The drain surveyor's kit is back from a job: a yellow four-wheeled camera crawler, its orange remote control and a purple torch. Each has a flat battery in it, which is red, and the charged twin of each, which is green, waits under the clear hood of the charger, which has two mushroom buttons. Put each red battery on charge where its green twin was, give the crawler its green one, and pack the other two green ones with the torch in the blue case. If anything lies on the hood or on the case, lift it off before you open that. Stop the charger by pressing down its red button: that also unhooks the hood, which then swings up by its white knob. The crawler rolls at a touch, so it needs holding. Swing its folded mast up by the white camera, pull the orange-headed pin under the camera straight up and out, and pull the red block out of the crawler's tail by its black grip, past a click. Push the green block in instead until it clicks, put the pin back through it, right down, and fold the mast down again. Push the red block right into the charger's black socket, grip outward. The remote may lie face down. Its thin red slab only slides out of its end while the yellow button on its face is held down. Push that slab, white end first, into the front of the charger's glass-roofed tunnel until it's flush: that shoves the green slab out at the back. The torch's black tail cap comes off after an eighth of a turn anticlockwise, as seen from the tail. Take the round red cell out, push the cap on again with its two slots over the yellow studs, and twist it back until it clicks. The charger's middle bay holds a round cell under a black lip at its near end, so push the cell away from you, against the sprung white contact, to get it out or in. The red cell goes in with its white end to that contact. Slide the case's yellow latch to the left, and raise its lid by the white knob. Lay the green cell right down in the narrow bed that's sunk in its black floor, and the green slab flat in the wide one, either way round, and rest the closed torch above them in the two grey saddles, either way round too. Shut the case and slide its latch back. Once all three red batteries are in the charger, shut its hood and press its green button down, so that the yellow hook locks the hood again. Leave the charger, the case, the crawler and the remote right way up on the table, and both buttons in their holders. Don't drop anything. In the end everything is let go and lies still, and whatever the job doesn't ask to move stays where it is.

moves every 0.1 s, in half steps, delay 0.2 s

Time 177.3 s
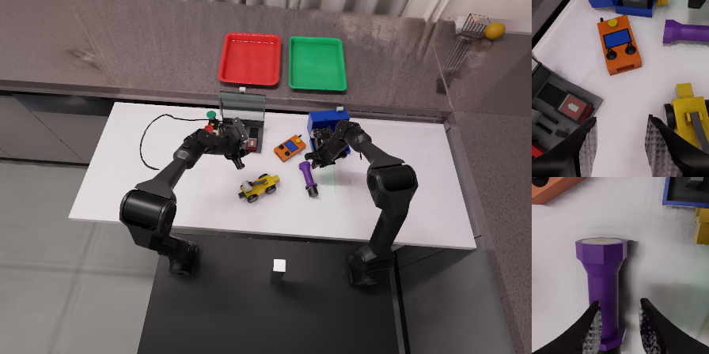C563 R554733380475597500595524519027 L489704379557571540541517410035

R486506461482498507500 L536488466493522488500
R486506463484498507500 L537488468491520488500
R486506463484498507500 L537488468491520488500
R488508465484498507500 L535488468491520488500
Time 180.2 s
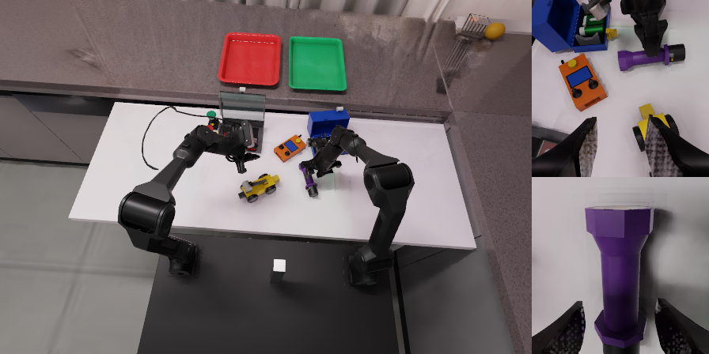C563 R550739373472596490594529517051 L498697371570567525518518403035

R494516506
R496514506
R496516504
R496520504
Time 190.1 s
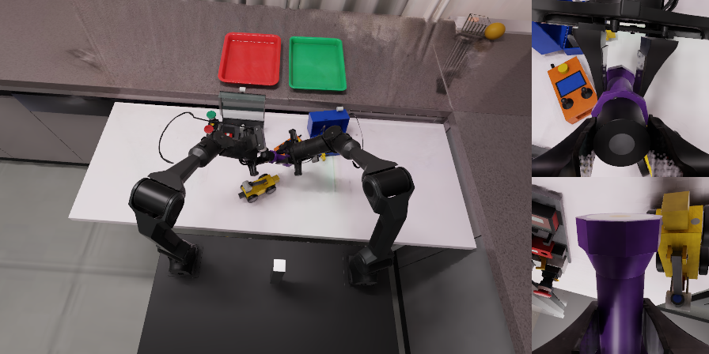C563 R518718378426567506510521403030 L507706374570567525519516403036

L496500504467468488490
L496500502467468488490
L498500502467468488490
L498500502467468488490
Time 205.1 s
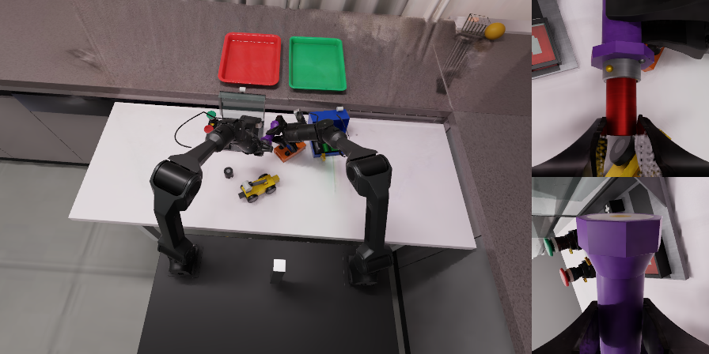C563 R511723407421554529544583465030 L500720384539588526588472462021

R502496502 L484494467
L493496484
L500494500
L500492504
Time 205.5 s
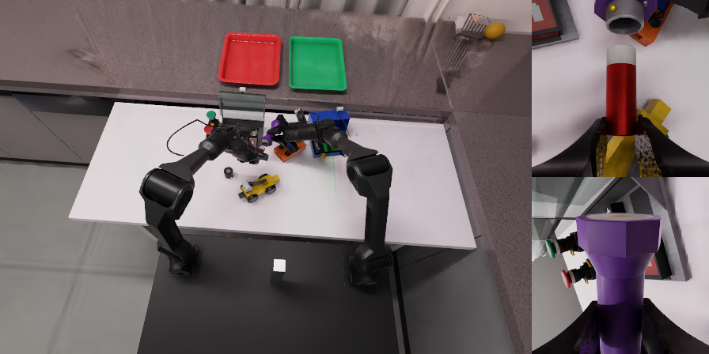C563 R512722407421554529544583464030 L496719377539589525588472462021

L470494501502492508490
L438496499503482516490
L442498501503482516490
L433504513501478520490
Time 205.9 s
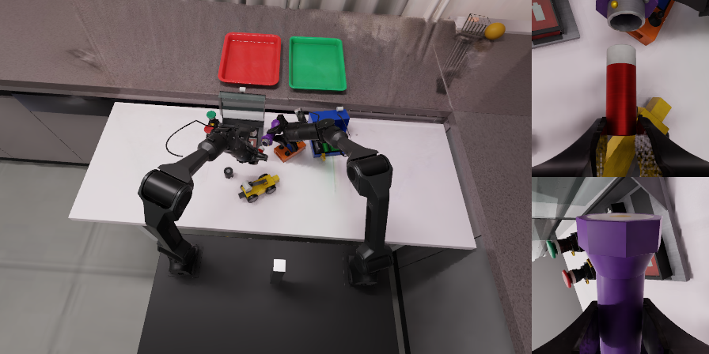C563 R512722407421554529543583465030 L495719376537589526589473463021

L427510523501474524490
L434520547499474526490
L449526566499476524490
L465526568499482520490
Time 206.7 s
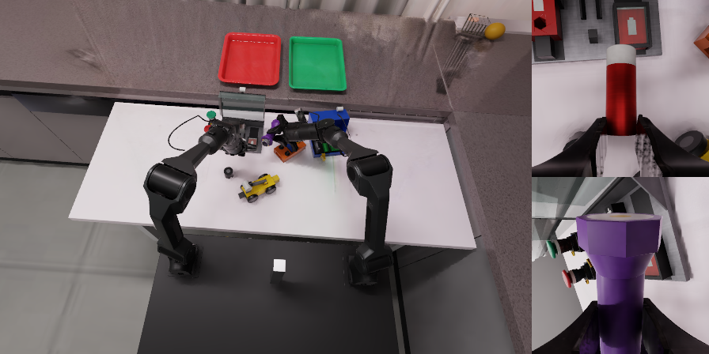C563 R512722407421554529543583465030 L482723388514594533598491484021

L483520569501492514490
L483516563501492514490
L483512555501492512490
L482502535502494510490
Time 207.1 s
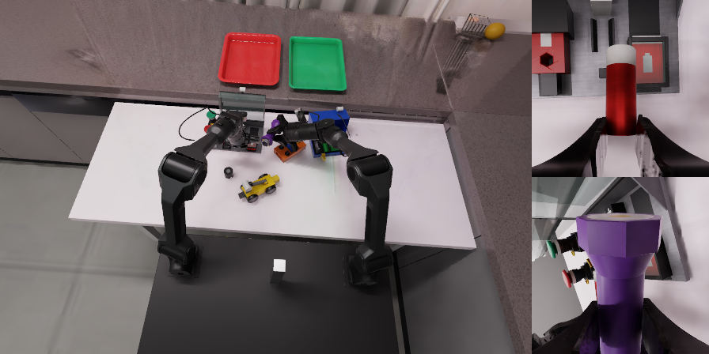C563 R512722407421554529543583465030 L482728398509594533599495488021

L481494519502496508490
L480490511502498508490
L482488509502500506490
L482488509502500506490
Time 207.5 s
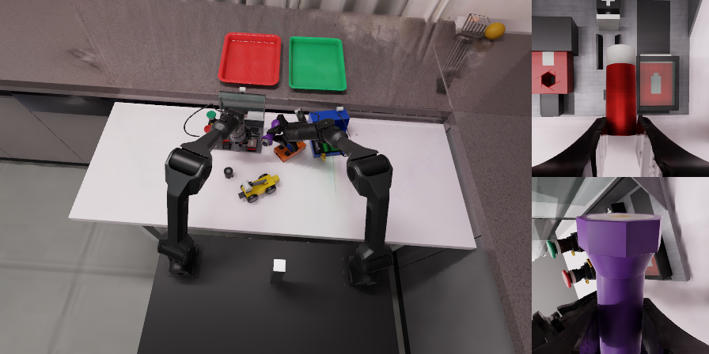C563 R512722407421554529543583465030 L482731404505595532600497491021

L482488509502500508490
L487500513502500506490
L493510514
L497518512
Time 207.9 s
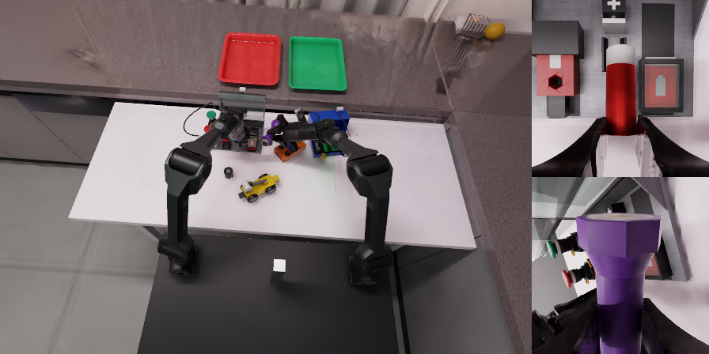C563 R512722407421554529543583465030 L480730405504594533600499491021

L498514510
L501510512
L503508514
L503510516
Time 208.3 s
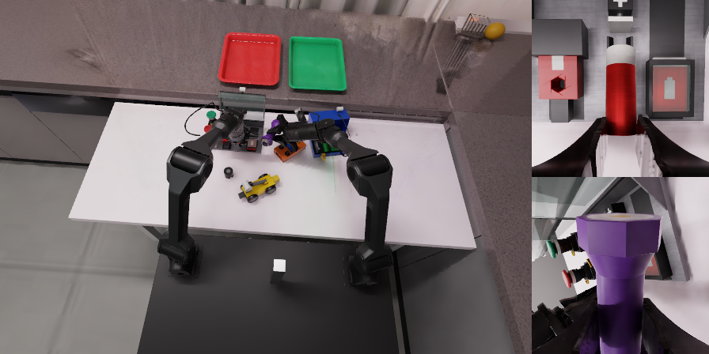C563 R512722407421554529543583465030 L480733405502595531600501491021

L503510516
L501508516
L501502514
L500498510
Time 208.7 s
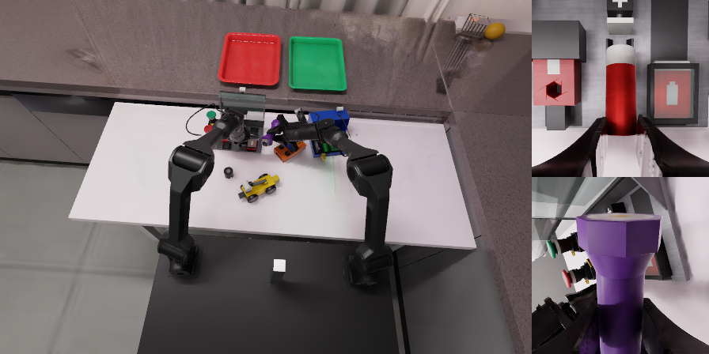C563 R512722407421554529543583465030 L480736406502595531600501491021

L502496508
L502494508
L502494508
L502496508
L502496506
L500496504
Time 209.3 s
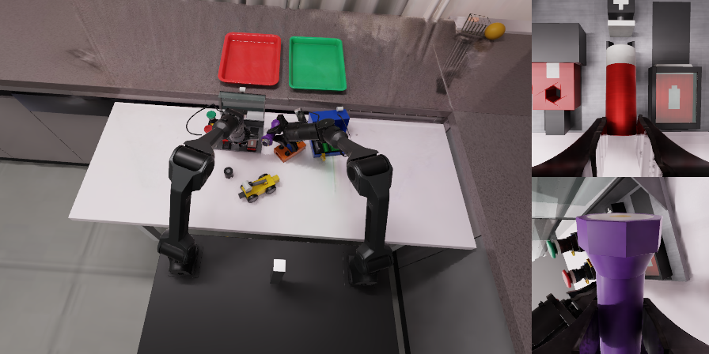C563 R512722407421554529543583465030 L480736407502595532600501491021

hold
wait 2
R501500482484506501490 L500504506
R502498466470512501490 L501508512502500500490
R508496452458518502490 L503510518
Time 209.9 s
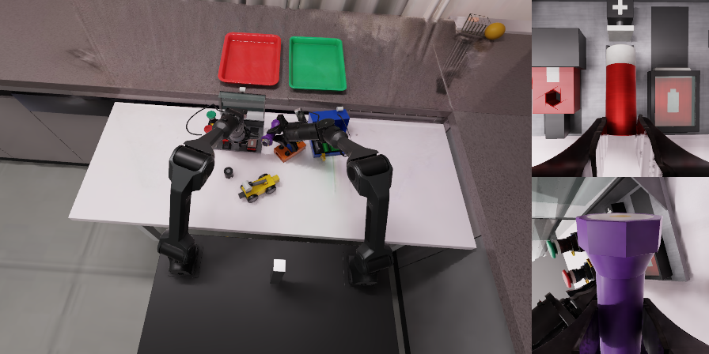C563 R512722407421554529543583464030 L480736408502594533600501491021

R509498446456520502490 L501510518
R509500446454520502490 L501506518
R512502447454520502490 L501502518
R512504447452520502490 L500502510
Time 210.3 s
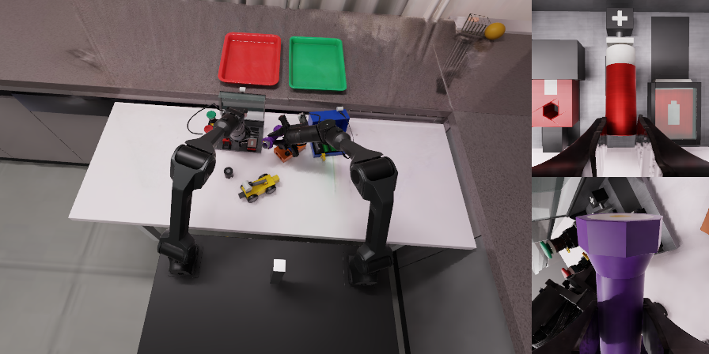C563 R513720402422558526538576447030 L480737410503594534600500491021

R512506447452520500490 L500502504
R512508447452522500490
R511510445452522500490
R510514463466516500490
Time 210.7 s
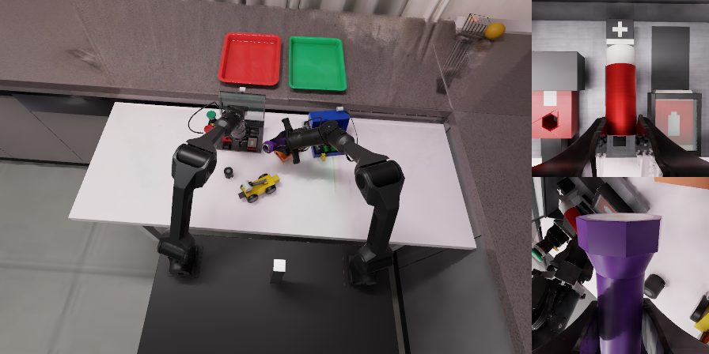C563 R514718393424561520529560426030 L480737412502594534600500492022

R509514468470514499490
R509516470470512497490
R509516468470514497490
R507518476478510497490
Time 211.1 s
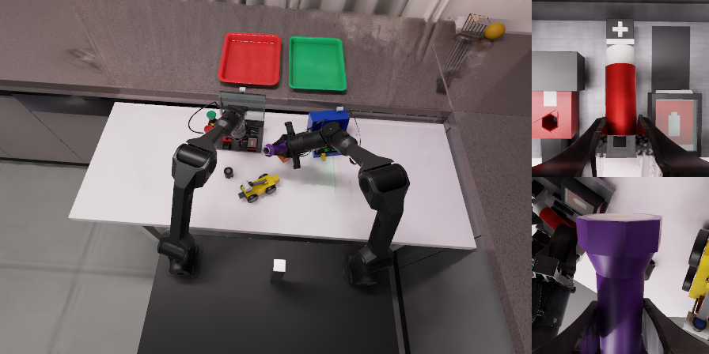C563 R516717386424564514520543412030 L480737412502594534600501492022

R507518480480508497490
R509518482480508497490
R509518480478510499490
R509520480478510499490
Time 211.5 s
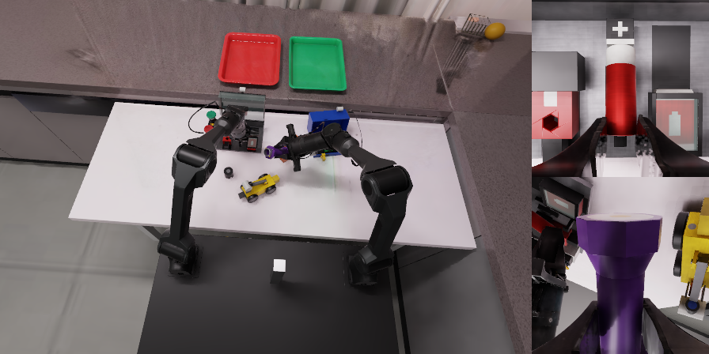C563 R516716382425565511516533407030 L480737412502594534600501491022

R509520480478510497490
R507520484482508497490
R508522490488506497490
R506522494492504496490
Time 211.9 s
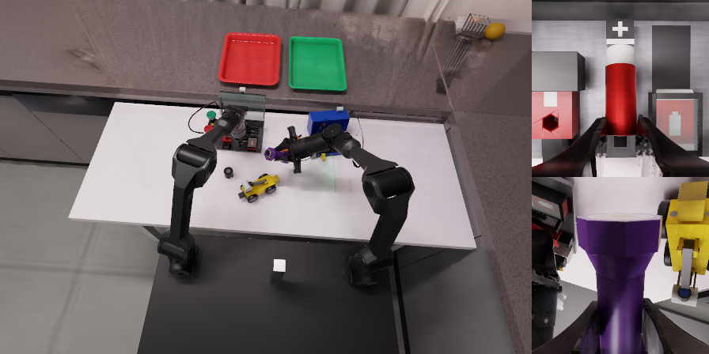C563 R516716379424565508512526404030 L480737412502594534600501491022

R506524496492502496490
R504524498494502496490
R504522498494502496490
R504522500494502496490
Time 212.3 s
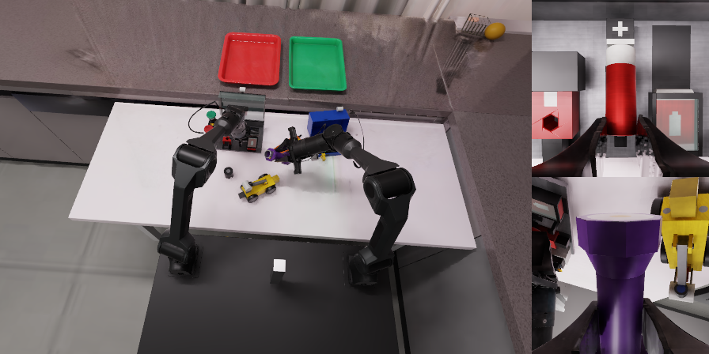C563 R517715378424565507511523403030 L480737412502594534600501491022

R504518500
R502514500
R502508502
R500504502
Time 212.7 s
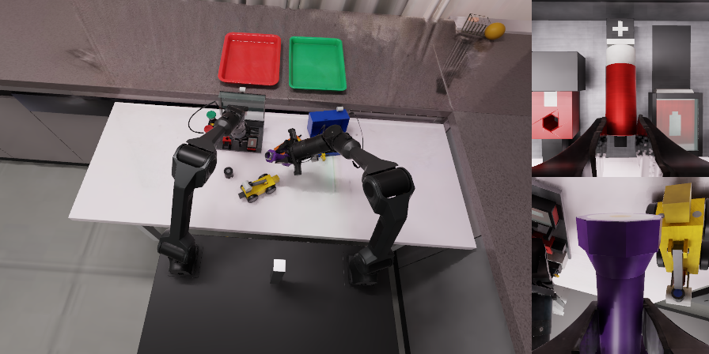C563 R517717377425566506511521403030 L480737412502594534600501491022

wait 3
L500504500504500500490
L502510500510500500490
L504516500512500497490
L506514502516500497490
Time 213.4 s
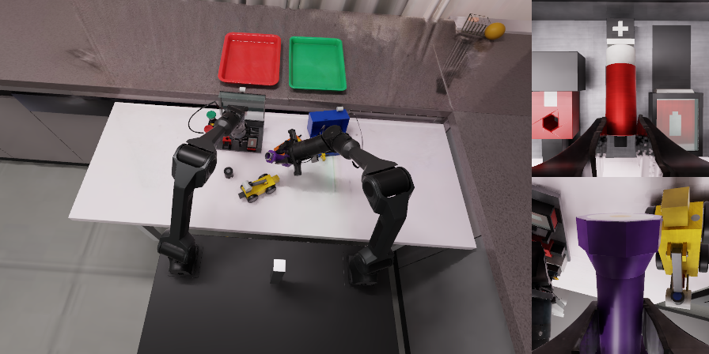C563 R517718377426567506510520403030 L480738412502594534600501491022

L508508504518502497490
L508504504518502497490
L508504504518502497490
L508506502518502499490
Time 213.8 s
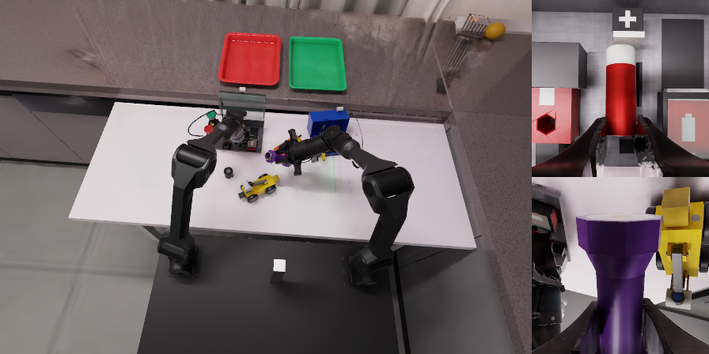C563 R517718378426567506510520403030 L479742412502592539600501493022

L508510502518502499490
L508512500516502499490
L508510500510502498490
L506504498506502498490
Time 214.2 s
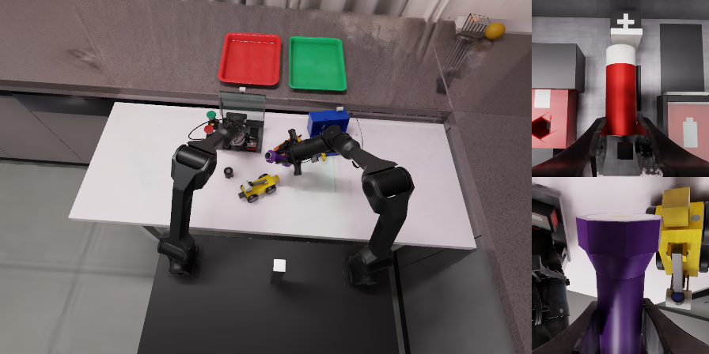C563 R517718378426567506510520403030 L480743412503589546600501493022

L504500498
L504500498
L504500496
L504500494
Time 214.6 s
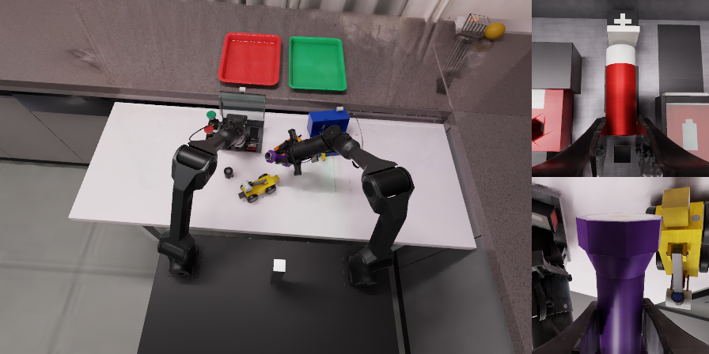C563 R517718378426567506510520403030 L480745413503587549600500493022

L504500490
L504500490
L503500488
L504500490
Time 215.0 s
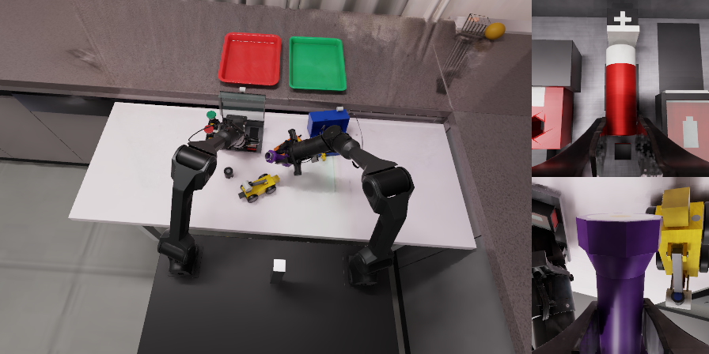C563 R517718378426567506510520403030 L480745412504587550600500492022

L502500494
L502500496
L502500496
L504500496
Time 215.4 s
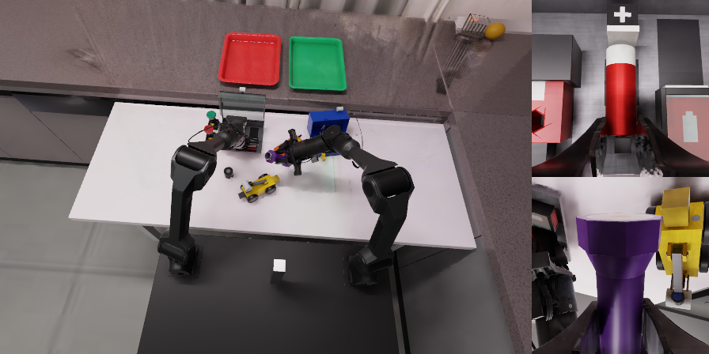C563 R517718378426567506510520403030 L480745411504587550600500492022

L504500496
L502500496
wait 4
L500500500500500500514
L500500500500500500509
L500500500500500500506
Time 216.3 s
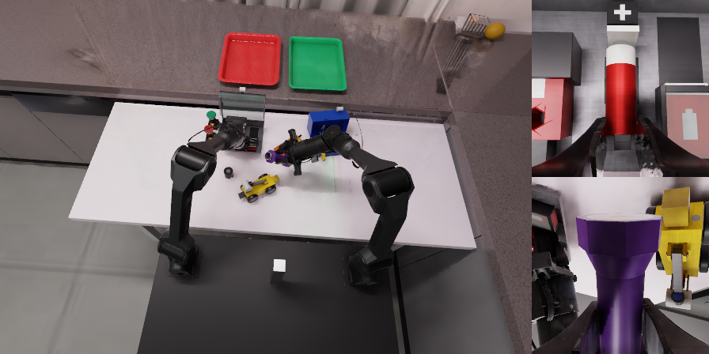C563 R517718378426567506510520403030 L480745411504587550600500492022

hold
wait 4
L499476486
L497452472
L490444452490510504500
